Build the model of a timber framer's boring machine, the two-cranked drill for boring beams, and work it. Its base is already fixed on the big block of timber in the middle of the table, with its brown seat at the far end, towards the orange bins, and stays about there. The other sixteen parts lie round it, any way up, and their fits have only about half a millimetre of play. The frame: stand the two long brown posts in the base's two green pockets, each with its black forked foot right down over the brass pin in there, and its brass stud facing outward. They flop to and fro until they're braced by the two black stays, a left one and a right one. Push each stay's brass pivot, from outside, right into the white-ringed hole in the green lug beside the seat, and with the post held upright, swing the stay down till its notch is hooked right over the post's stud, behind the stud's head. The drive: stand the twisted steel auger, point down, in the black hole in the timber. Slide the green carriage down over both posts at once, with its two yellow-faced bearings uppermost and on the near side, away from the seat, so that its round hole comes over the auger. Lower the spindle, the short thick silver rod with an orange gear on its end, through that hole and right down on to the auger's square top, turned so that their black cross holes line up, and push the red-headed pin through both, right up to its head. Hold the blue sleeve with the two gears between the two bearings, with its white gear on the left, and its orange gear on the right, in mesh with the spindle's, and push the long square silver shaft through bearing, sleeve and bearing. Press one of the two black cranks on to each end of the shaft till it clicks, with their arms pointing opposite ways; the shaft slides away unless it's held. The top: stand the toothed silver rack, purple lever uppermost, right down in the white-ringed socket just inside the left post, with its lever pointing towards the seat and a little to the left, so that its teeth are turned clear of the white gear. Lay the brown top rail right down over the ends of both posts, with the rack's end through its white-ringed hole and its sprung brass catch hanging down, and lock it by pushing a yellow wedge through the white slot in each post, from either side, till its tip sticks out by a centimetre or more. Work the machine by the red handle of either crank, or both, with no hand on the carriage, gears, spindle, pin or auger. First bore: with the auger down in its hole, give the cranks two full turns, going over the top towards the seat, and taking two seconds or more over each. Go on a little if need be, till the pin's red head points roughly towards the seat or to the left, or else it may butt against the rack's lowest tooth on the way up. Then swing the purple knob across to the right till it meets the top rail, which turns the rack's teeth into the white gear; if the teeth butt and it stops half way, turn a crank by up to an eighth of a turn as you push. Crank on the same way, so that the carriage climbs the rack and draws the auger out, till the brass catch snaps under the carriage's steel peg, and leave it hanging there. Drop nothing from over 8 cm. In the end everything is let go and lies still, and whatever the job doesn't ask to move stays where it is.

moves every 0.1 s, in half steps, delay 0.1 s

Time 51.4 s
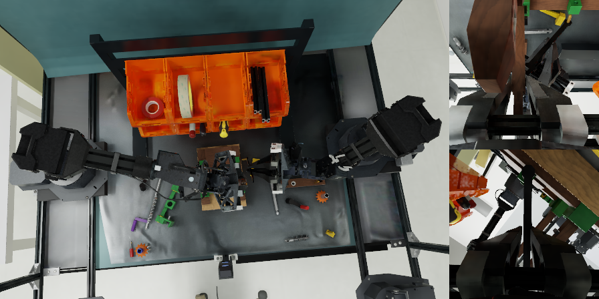C576 R518733296403524504511559420008 L513713282550586507487500599015

R496496500
R496496498
R496496496
R496496496
R496496496
R496496498
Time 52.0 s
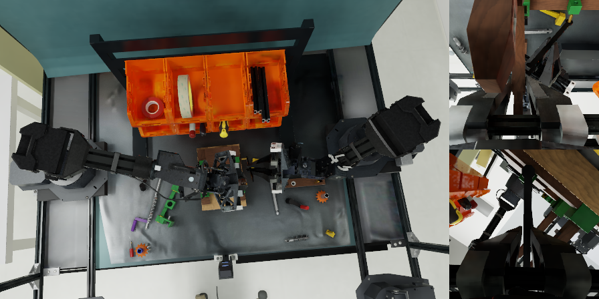C576 R517733296403523504510559420008 L513713282550586507487500599015

R498498498
hold
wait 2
R498498498
R496496500500504502493
R496496500
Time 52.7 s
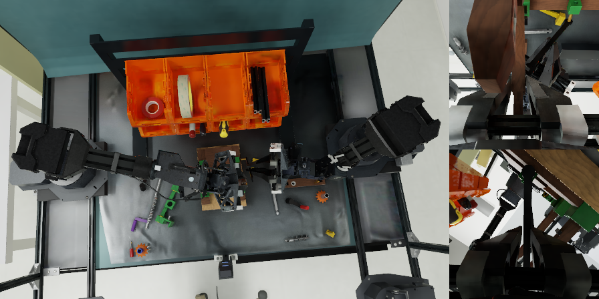C576 R517732296403523505509558419008 L513713282550586507487500599015

R496498498
R496500498
R496502496
R496502498
R496504498
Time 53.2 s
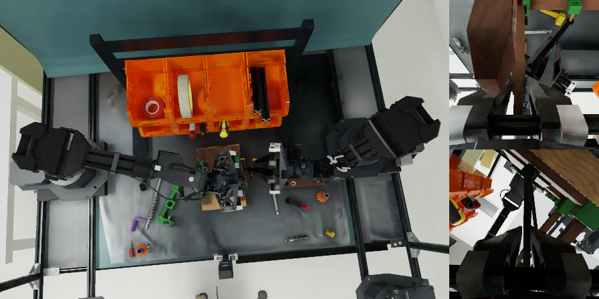C576 R516731296403522506507557418008 L513713282550586507487500599015

R496504498
R496504498
R496502500
R494502500
R494502498
R496502500
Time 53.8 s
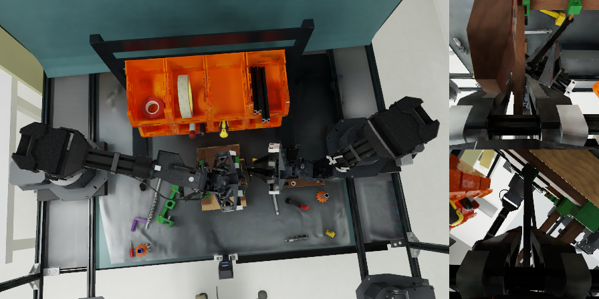C576 R515732296403522506508557419008 L513713282550586507487500599015

hold
hold
hold
hold
hold
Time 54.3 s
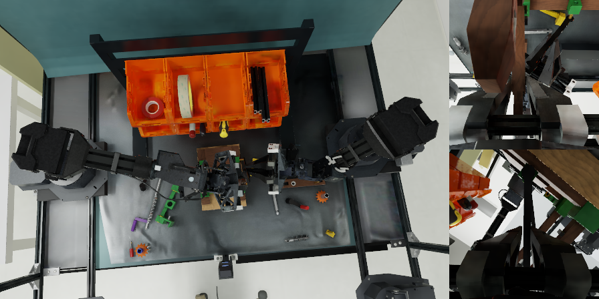C576 R515732296403522506508558419008 L513713282550586507487500599015

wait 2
R496498500
R490498499
R486500499
R484498499
R486498499
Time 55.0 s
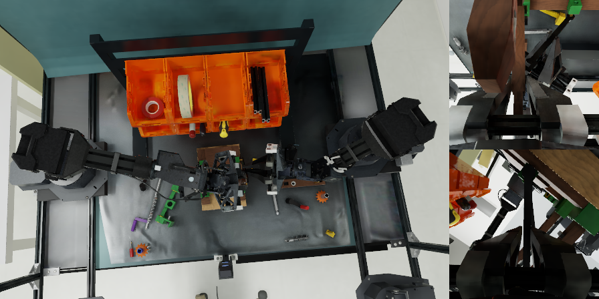C576 R513732295403522506508559419008 L513713282550586507487500599015

R486498499
R490500499
R494500500
hold
hold
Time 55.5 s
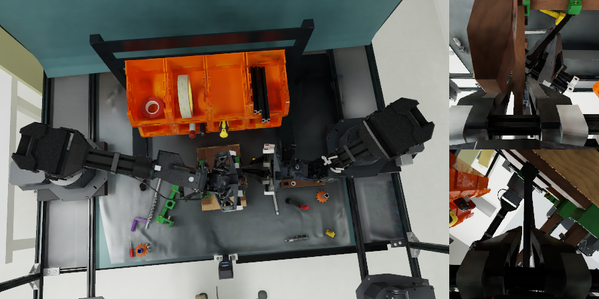C576 R512732295403522506508559419008 L513713282550586507487500599015

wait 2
R500500494502498498493
R503500488504498498493 L500498502
R501500488
R501498490
R501498490504498500493
R503500488508498501493
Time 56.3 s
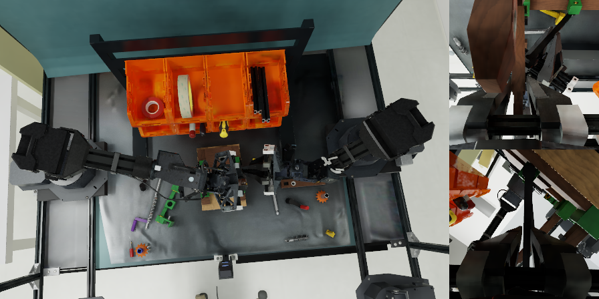C576 R512732295403522507509561421008 L513713282550586507487500599015

R501500488510498503493
R503502486510498503493
R503500488510498503493
R501500488508498503493
R503500488508498503493 L500498506500500498490
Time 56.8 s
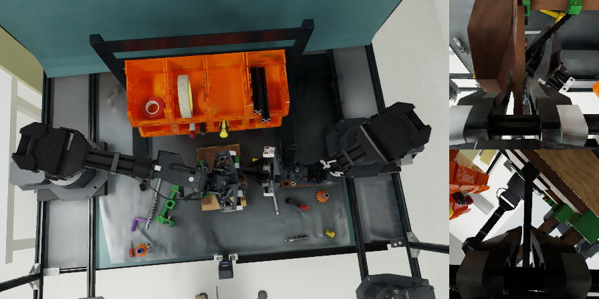C576 R512733294403521508508566426008 L513713282550586507487500599015

R501500488508498503493 L500494506
R501500488510498501493 L499492512500498496490
R503502486510498501493 L499488516
R503502486508498501493 L499486516
R503502486 L499488516
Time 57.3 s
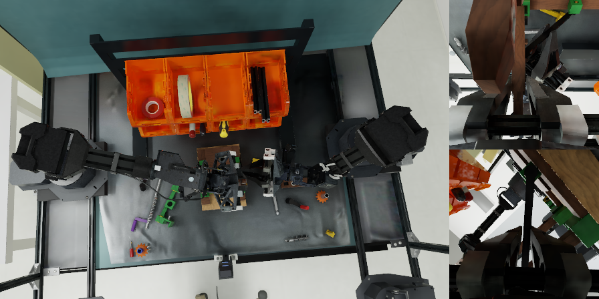C576 R512734294403520511507571430008 L513713282550586507487500599015

R501500492 L499494508
R500500498 L498502502500498500490
hold
hold
hold
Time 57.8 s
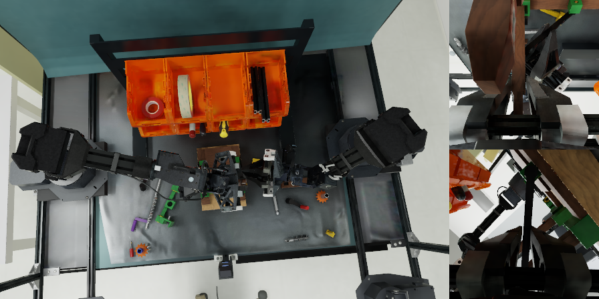C576 R512734294403520511507572431008 L513713282550586507487500599015

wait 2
R500500496
R500500496
hold
R500500496500498500514 L500500504500498500514
R500500496500498500512 L498500502500498500512
R500500496500500500509 L500500504500498500509
L500496502
R504502498
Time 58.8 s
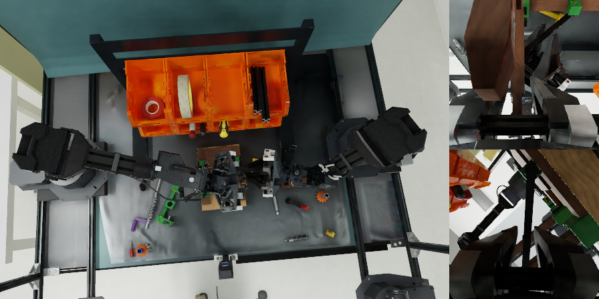C576 R511733293402519510507572431018 L513714282549587507487499599026

L500496502
R528492494500498500500 L488468497500502496500
R555480488 L476438494498504494500
R560460470506488498500 L451428489498502494500
R553446459512480497500 L431436485
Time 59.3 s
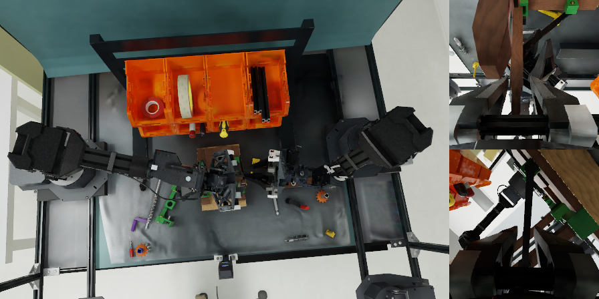C576 R516732292402519510508573432018 L511710283550586507487499599026

R545436451516472495537 L409464480500502498530
R544430445520466493537 L393482475500502500530
R548426439520460495523 L389496476500504500517
R554426438520456497505 L389504480
R564426440522452503500 L403510487
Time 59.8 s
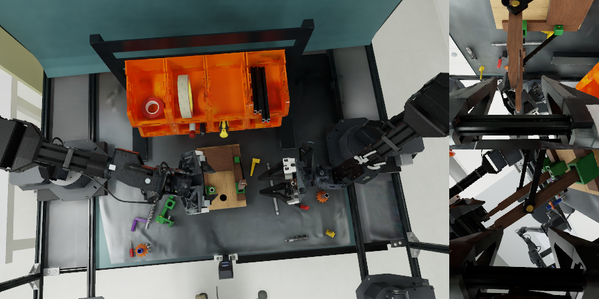C576 R526716280403522489524582449054 L490705280550586507486500599054

R570426441522450507500 L414514490
R571426427523444510500 L448510494
R570426411525438512500 L476504494
R549460391532436502500 L494502494
R528490376539436493500 L497502492
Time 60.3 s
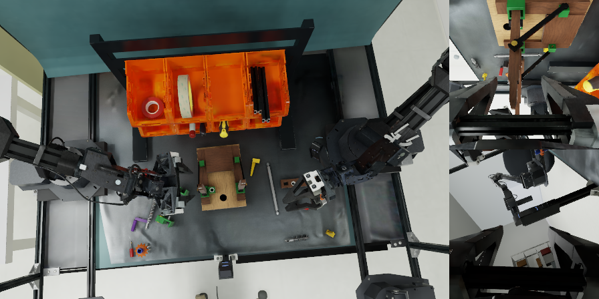C576 R540701264413523456534592480055 L477707280551586507487500599054

R519524373545438485500 L499500492
R512540379547440483500 L499500492
R511550393547442481500 L498500494
R510556406547442481500
R511562427550444479500
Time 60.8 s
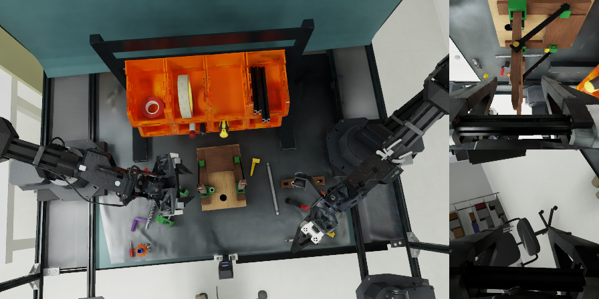C576 R546708239445551434542585531055 L477707279551586507487500599054

R512564441550444479500
R511566461550446479500
R508566474550446479500
R504566494552448477500
R503564508552450475500
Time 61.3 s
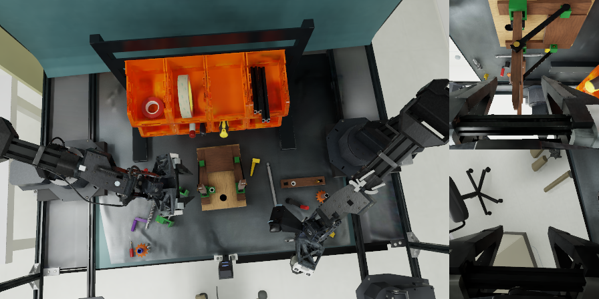C576 R549725228484582445530557577055 L477707279551586507487500599054

R498558524554452474500
R496552536554452472500
R491544547552456469500
R486536553550460471500
R491540545538472476500
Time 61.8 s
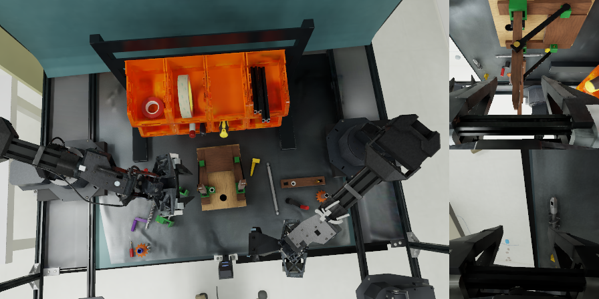C576 R550740235518597485502515599055 L477707279551586507487500599054

R500546534527482484500
R499526516515492493500
R498504506506498496500
R496490498
R496488496
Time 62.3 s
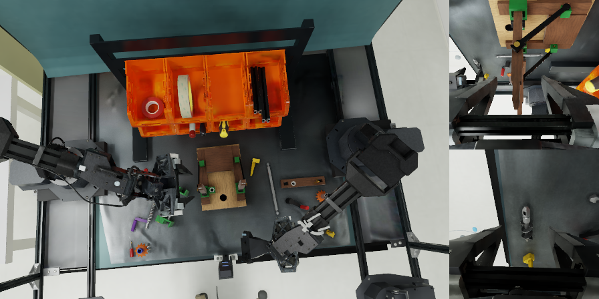C576 R550749241528596504491499600055 L477707279551586507487500599054

R496488494
R498488494
R498490496
R498490498
R498492500
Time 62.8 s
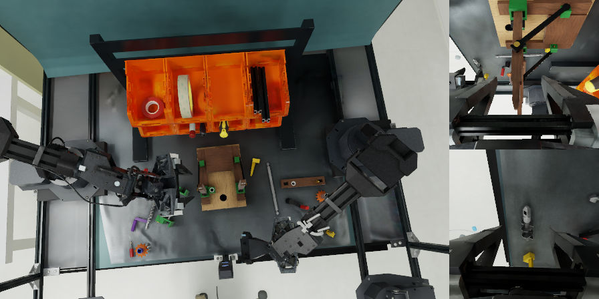C576 R550748241528596504491499600055 L477707279551586507487500599054

R498494498
R500494498
R498494500
hold
R500494498
R500496498
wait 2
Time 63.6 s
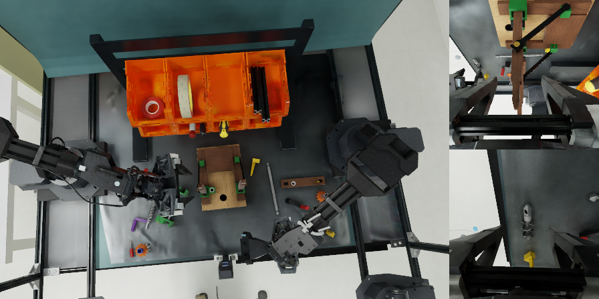C576 R550747241528596503491499600055 L477707279551586507487500599054

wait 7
R512522503500494502471
R526544506502490502471
R530554508502490500483
R528556506502490498500
R522552507502494498500
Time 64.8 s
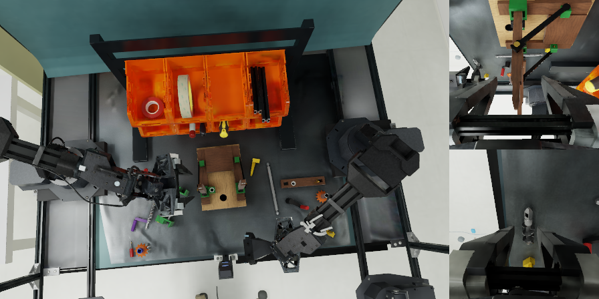C576 R552752241526597503489500599026 L477707279551586507487500599054

R519552509504496496500
R518542507504496496500
R518536507504496496500
R510526507504498496500
R502520506
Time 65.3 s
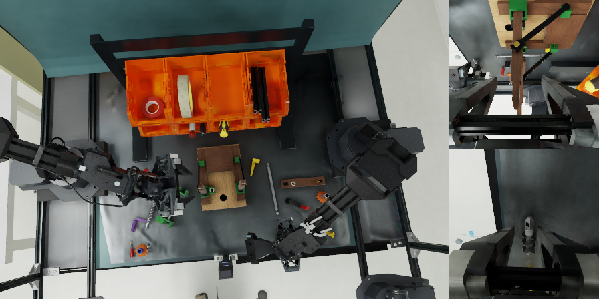C576 R553757241525597503488500599026 L477707279551586507487500599054

R502516506
R502516506
R502516504
R502516506
R502516504
R502516506
